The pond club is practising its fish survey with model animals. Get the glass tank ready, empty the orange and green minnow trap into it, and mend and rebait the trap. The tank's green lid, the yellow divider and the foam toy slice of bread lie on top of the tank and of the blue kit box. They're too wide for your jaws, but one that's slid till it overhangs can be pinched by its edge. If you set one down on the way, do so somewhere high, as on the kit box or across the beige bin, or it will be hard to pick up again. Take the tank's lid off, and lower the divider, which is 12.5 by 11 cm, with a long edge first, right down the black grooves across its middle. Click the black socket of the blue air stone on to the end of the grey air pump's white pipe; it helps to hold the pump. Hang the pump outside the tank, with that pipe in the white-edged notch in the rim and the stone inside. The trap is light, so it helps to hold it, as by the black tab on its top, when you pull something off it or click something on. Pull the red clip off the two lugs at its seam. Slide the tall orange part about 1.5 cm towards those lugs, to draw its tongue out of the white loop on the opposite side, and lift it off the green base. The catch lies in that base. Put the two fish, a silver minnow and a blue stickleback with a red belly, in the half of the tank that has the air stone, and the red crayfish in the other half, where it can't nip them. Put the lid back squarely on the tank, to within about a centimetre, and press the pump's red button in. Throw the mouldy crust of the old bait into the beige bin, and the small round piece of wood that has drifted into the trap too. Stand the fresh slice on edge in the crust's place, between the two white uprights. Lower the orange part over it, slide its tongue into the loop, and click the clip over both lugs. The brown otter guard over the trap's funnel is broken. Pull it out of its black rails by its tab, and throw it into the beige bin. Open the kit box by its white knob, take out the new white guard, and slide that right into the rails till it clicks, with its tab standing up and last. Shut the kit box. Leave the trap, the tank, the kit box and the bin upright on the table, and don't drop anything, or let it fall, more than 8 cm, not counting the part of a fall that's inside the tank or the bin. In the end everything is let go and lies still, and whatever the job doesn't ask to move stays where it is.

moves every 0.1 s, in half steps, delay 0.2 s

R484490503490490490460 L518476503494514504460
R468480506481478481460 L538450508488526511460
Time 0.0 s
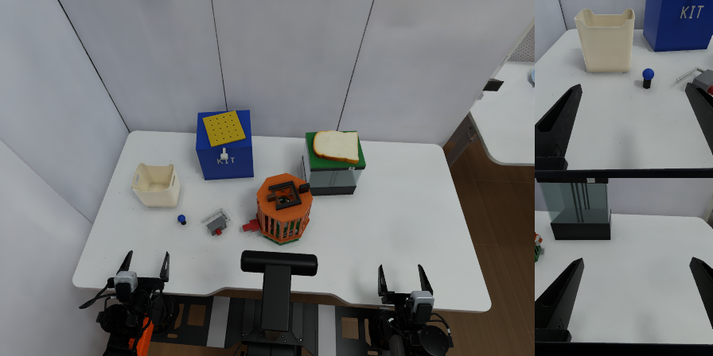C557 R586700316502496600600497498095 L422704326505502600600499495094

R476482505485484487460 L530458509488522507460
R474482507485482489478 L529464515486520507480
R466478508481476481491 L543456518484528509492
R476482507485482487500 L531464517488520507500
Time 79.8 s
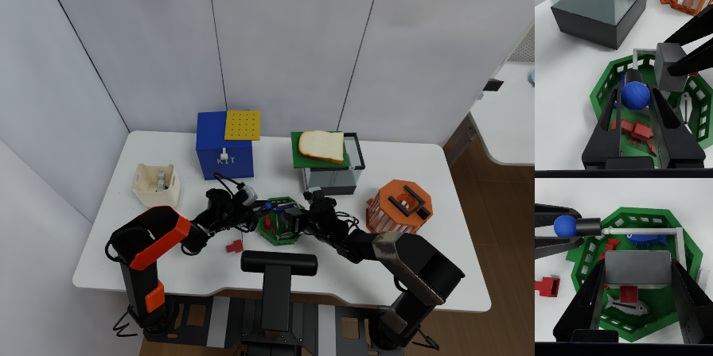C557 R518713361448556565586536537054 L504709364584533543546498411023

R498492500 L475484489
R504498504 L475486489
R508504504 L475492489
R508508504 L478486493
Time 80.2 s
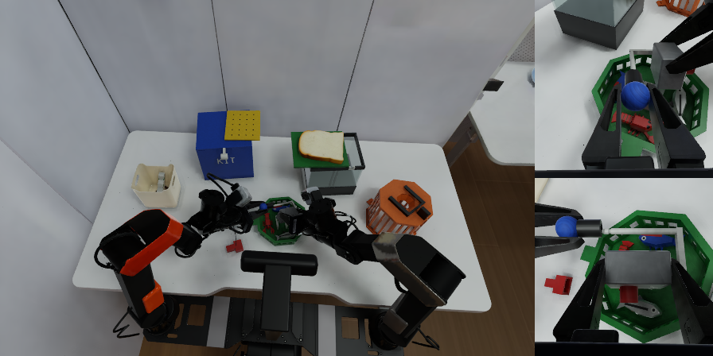C557 R515711360444553564583539541054 L500707362585532542545498411023

R508508504 L484488495
R506508502 L490492498
R504506500 L494496498
R502504500 L496498498
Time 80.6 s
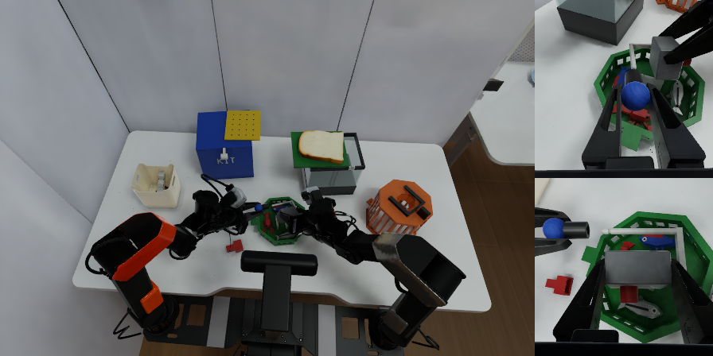C557 R515710360444553564583539541054 L497706360585532542545498411023

L496498500
L502496502
L508498506
L512500507
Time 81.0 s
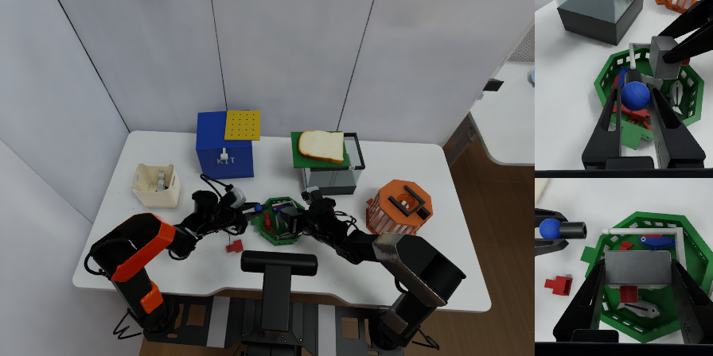C557 R515711360444553564583538541054 L497706360585532542545498411023

L514500509500498498490
L510504504
L506508500
L504504500
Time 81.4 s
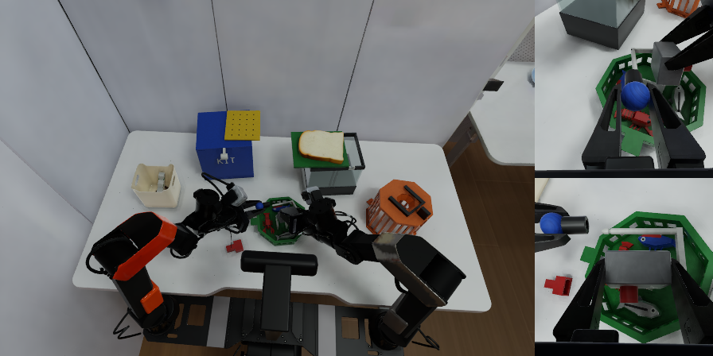C557 R515711360444553564583538540054 L498705361585532543546498411023

hold
hold
hold
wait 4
L504506500500504500490
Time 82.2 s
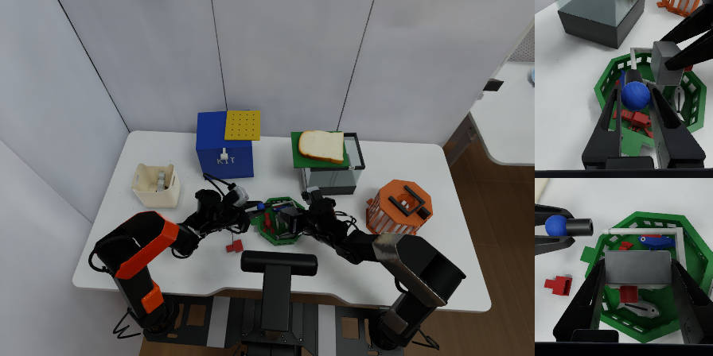C557 R515711360444553564583538540054 L499705361585532543546498411023

L508512500498508500490
L512516503
L516512509
L521512511
L525512511
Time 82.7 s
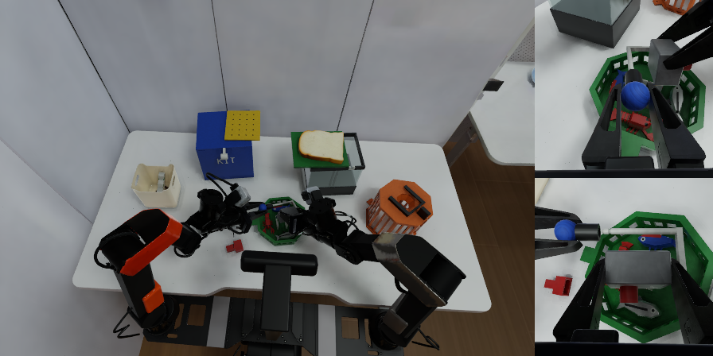C557 R515711360444553564583538540054 L500707362586532540543497410023

L525514511
L522512509
L518510505
R496498498 L512504503
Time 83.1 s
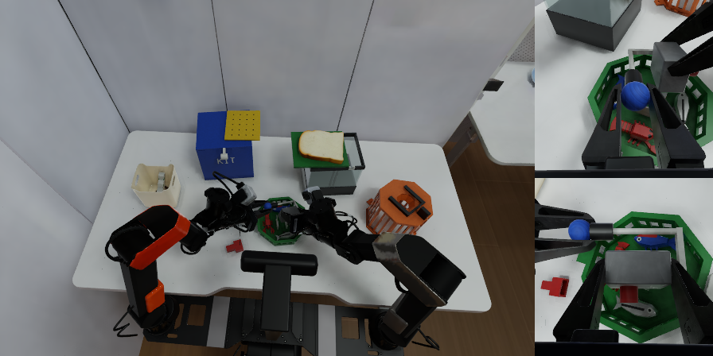C557 R517711360446554565584537539054 L504709364586532540543497410023

R496498498 L506502502
hold
hold
hold
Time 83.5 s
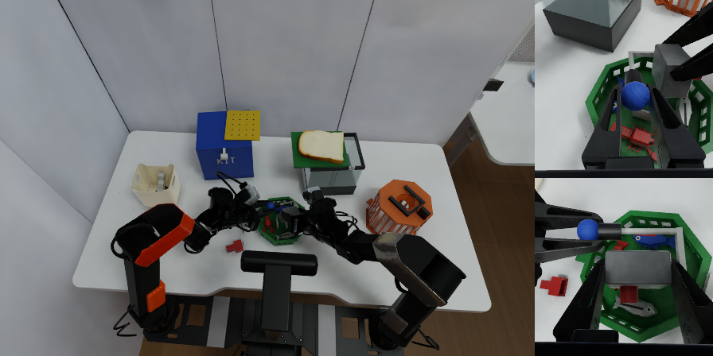C557 R517712360446554564584538539054 L506710364586532540543497410023

L498498498
L492498494
L488498493500500502490
L484498493
L488494497
R504500504 L492496498
R506500506 L496496498
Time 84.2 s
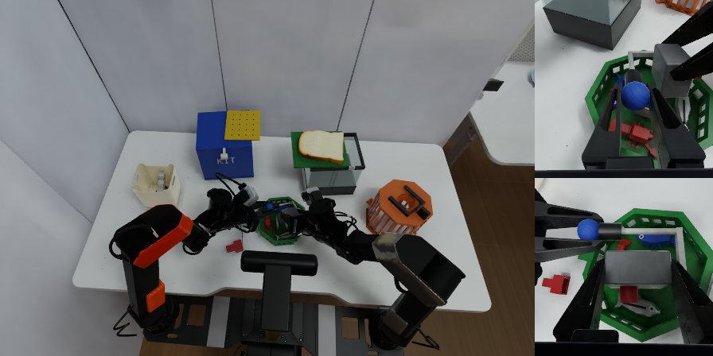C557 R516711360445554563583538540054 L505710364586533540543497410023

R506500504 L496498498
R504500502 L496498498
L496498498
hold
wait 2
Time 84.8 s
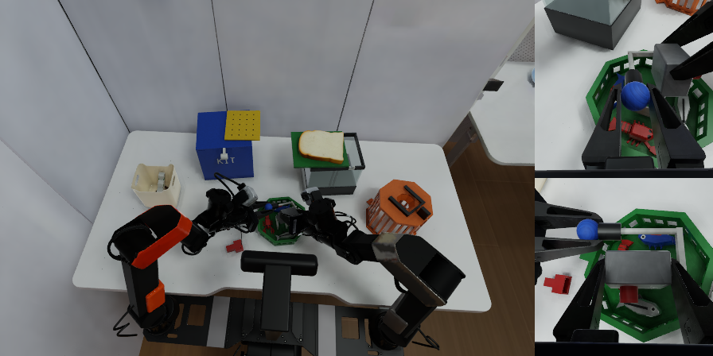C557 R515711360444554563583538540054 L504710363586533540543498410023

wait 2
L500500500498500500516
L500500500498500500516
L500500500500500500513
R496502498
R496502498
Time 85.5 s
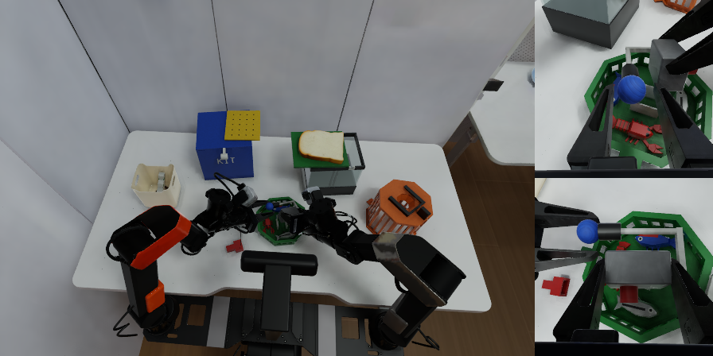C557 R516711360445554564584538539054 L504710363586533539542497409037

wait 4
L476486495506500504500
L453474488514498509500
R518484503505500484490 L472464503527496513500
R536470508512502467490 L503462522535496514500
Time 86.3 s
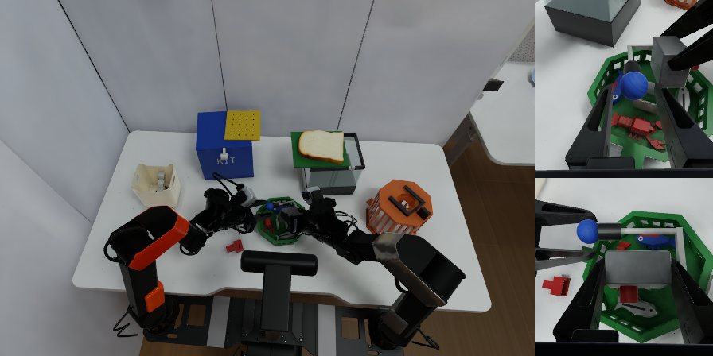C557 R516711360445554564584538540054 L500709362584535541542502409038

R540456508514504465490 L519468529537498514500
R536454506512504467490 L523478525533500516500
R538462506512504465490 L523486525531500519517
R538466506512504463490 L523488525531498519517
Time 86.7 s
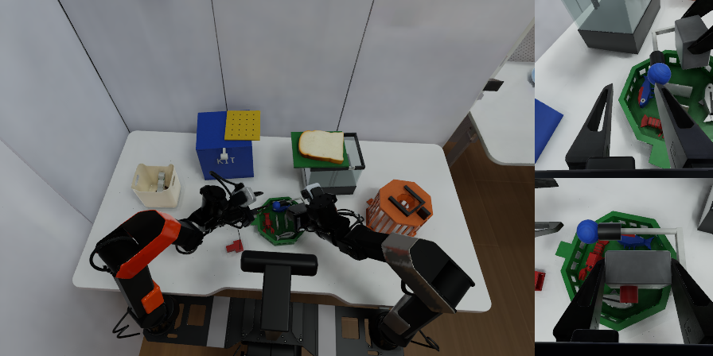C557 R524706361461561569591513540054 L501702368579532552543530415038

R540464506510504465490 L525486525533498518509
R538464506510504465490 L525484525533500516500
R540464506512504465490 L525484525533500516500
R538466504510504463490 L523488525531498519500
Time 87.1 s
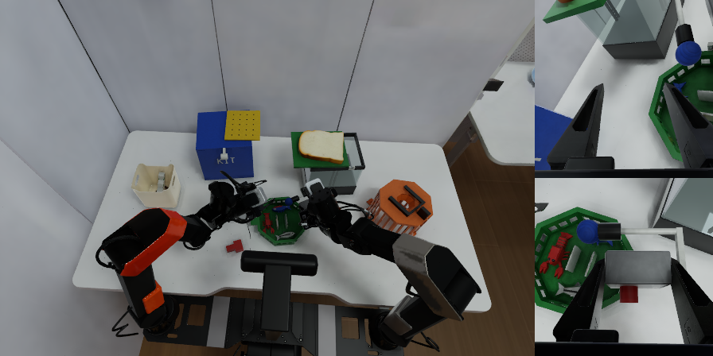C557 R531702363478564573592489538054 L503700373574530560540552425054

R540466504510504463490 L525486525531498519500
R538464506510504465490 L525486525533498518500
R540466506510504465490 L525488525533498518500
R540466506510504463490 L525490525531498519500
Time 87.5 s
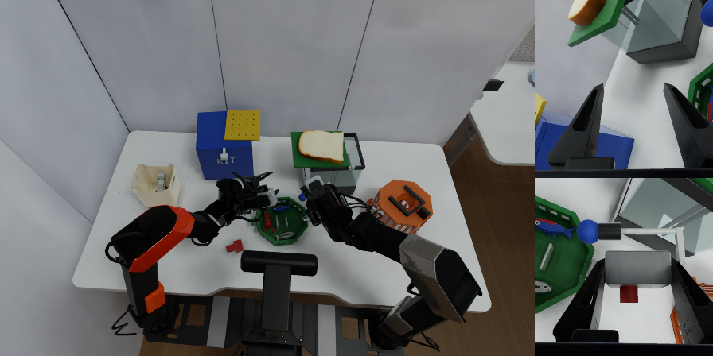C557 R541695364499562579585459533054 L507695379569524569531576443054

R542468506510504463490 L525490527531498519500
R544468506512504465490 L525488527531498517500
R544470506512506465490 L525490527531498517500
R544472506510506463490 L525492527533498518500
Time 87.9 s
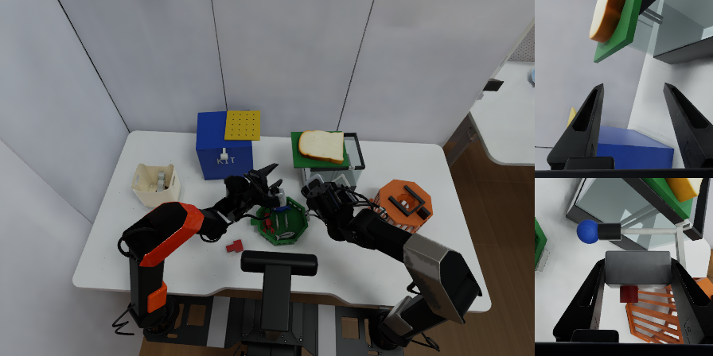C557 R549689366516554583571435528054 L511692385565516575520591463054

R544472506510506463490 L523492527533498518500
R544470506510506465490 L523494527531498519500
R544468506510506465490 L521492529531498519500
R546468506510506465490 L520492531531496519500
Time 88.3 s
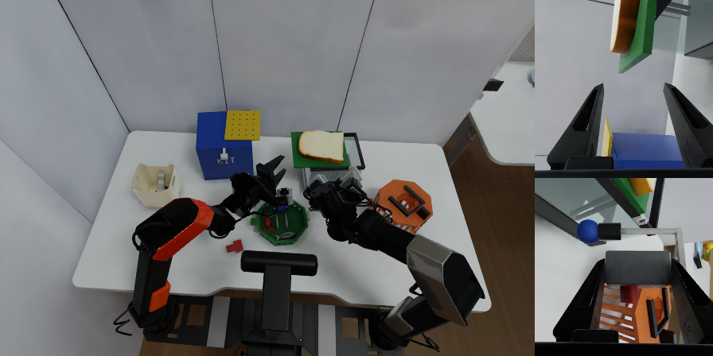C557 R558683367532541585552417521054 L514688390562505578508599487054

R546470504512506465490 L513500521517496511500
R546472504512506465490 L506508508
R530484501507504482490 L502506502
R528488501507506486490
